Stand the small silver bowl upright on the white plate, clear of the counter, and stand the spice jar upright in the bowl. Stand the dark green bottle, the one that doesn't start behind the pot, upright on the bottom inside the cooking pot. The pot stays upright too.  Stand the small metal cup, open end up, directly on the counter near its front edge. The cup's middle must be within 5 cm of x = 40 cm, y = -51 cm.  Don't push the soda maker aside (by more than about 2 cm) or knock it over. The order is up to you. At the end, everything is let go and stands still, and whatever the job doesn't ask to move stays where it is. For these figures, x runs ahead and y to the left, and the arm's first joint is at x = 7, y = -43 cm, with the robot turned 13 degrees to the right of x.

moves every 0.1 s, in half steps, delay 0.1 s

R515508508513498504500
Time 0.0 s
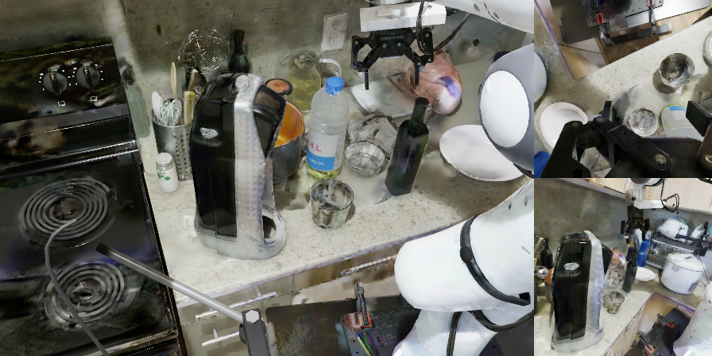C544 R565631449516597483402518509088e580560343

R531516513528496508500
R546524519538494510500
R559524513544492511500
R564524508548488510495
R566526507550486508495
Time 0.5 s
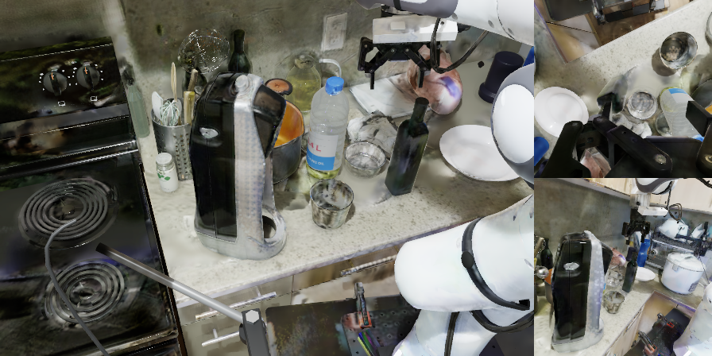C544 R570636456510599503401509510088e582562335

R568524505552486508490
R568524505552484506495
R568522505549484504491
R566520505549482504495
R560520506545482503495
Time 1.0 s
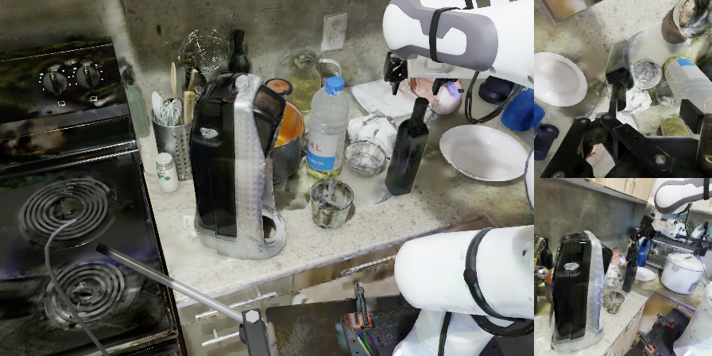C544 R581640460503594533400502503073e586566320

R552518506539484504500
R543516505533486503500
R531510501524490500500
R519510503518492499500
R511508504512494498500
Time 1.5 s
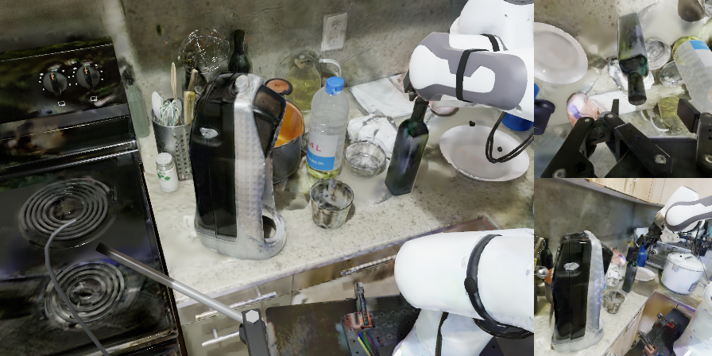C544 R589644462497587550400499496072e589570314

R509508507510494498500
R510510509508494499500
R510510511508494499500
R508514513508494499500
R504512513506496499500
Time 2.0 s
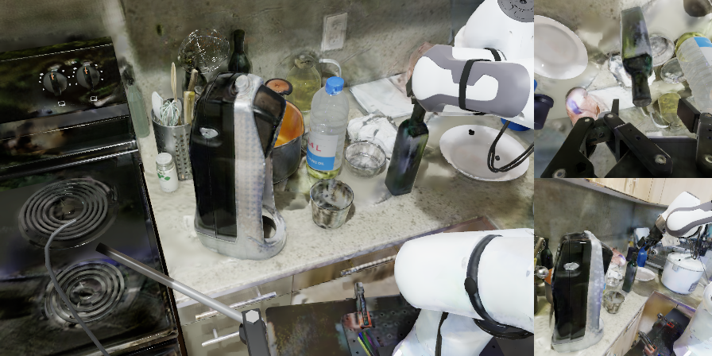C544 R590646463496584554400499494072e590570313

R502508510
R501502508
R501500508
R501498506
R501498506
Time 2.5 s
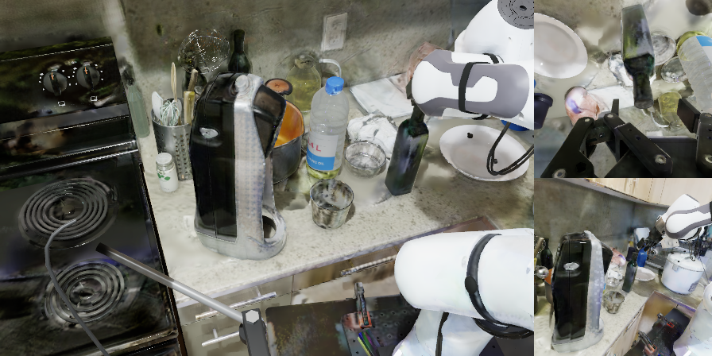C544 R590647464496584554400499494072e590569315

R503500504
hold
hold
hold
hold
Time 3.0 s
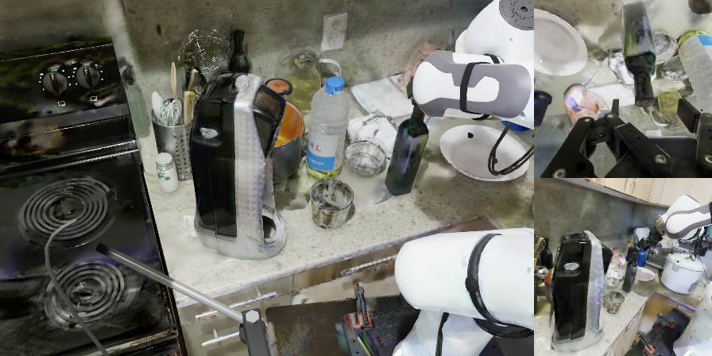C544 R591647465496583555400500493072e591569316

hold
R498514511
R495530521
R495546529
R496558535
R498558537
R500554536
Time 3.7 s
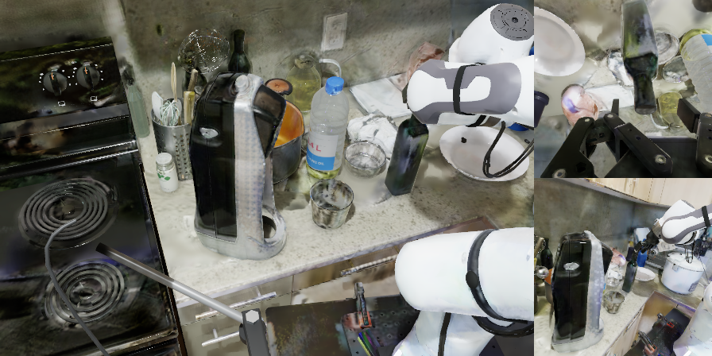C544 R590654469496583556400500492072e591566323

R499544533
R501534528
R500520524
R502512522
R501502518500500502460
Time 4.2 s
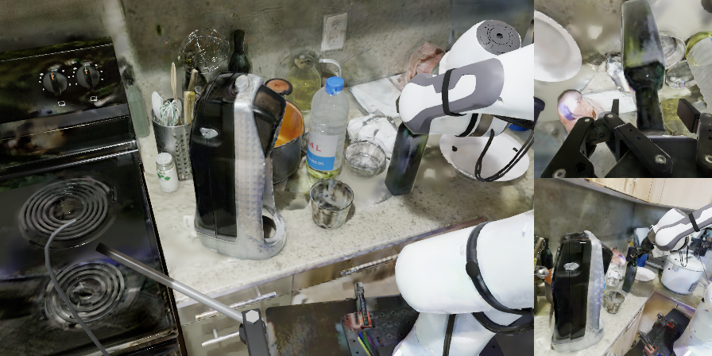C544 R589662472496583555400501492072e591563332

R502498514500500502460
R502494512500502502460
R502492510500502502460
R502492510500502502460
R502492510500502502460
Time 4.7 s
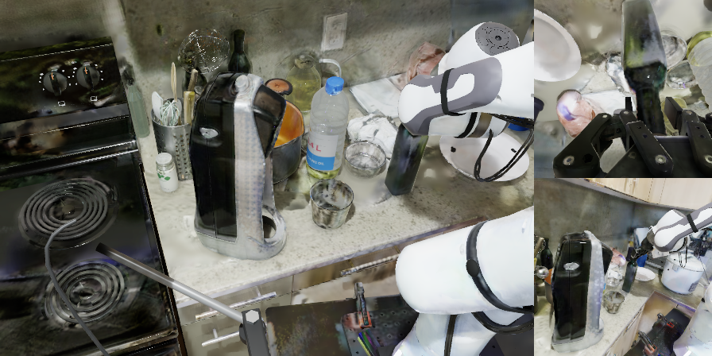C544 R589662473496583555400501492044e591562334

R502492510500502502460
R501492508500502500460
R499494506
R499494504
R498494502
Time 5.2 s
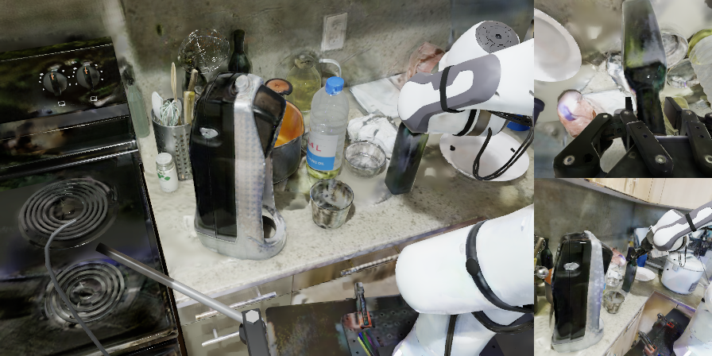C544 R590662474496583555400500493043e591562335

R500494500
R500486500
R502478500
R499454496
R497432496
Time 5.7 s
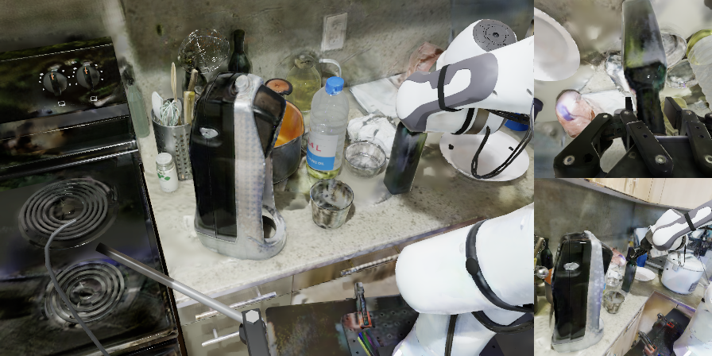C544 R589662474496584554400501492043e590562334

R486398490
R477374482
R465354473
R460346468
R466356467
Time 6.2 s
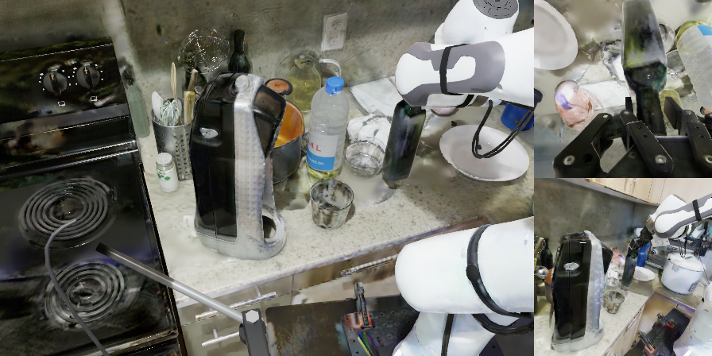C544 R583644473496584554400501491043e590564326

R473370470
R488412478
R499448484
R507476491
R509488494
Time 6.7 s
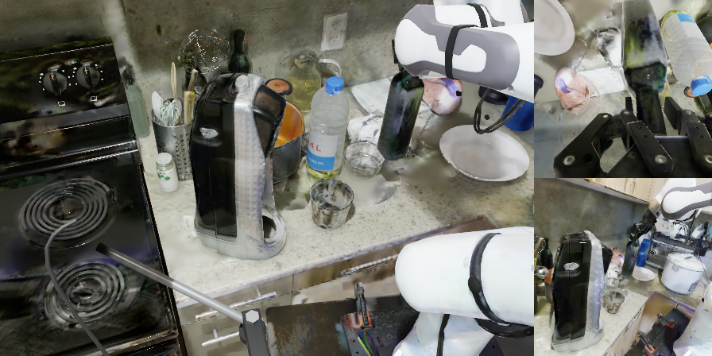C544 R578630470496584555400501491043e589568317

R510488496
R510488496
R510488496
R508488497
R506490497
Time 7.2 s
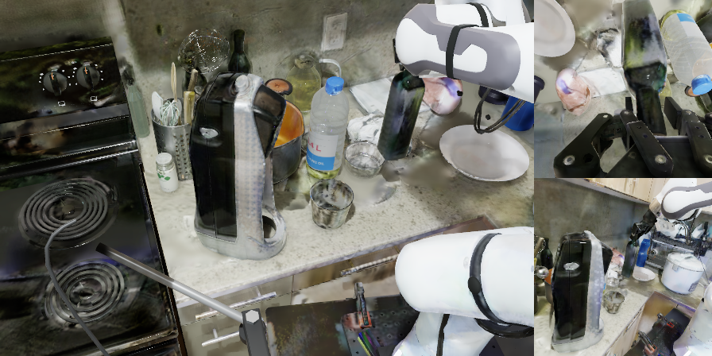C544 R579629470496583555400500493043e589568316

R504494497
R502498498
R502500500
hold
hold
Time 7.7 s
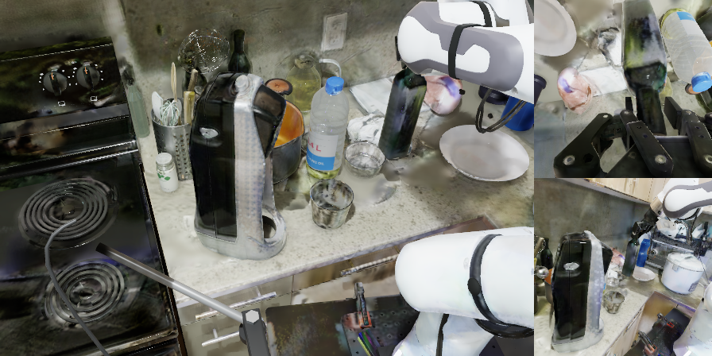C544 R579628469496583555400500493043e589569315

R474496492500496500490
R446488483500494500490
R434486479500492500490
R415478476500494502490
R406476473
R400474474
R419478479
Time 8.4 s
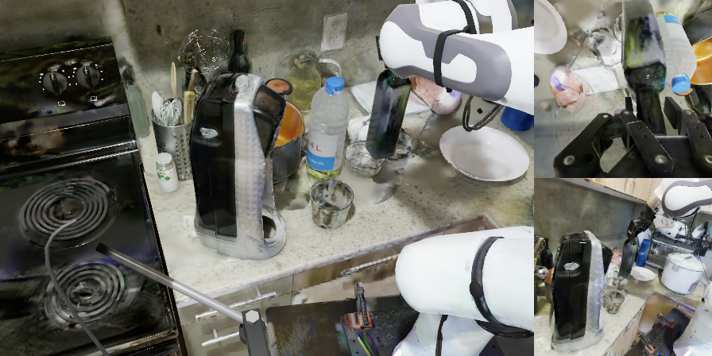C544 R566625465496583555400502491043e589570312

R418478481
R416476484
R406474483499500504490
R419478487
R415478490497500507490
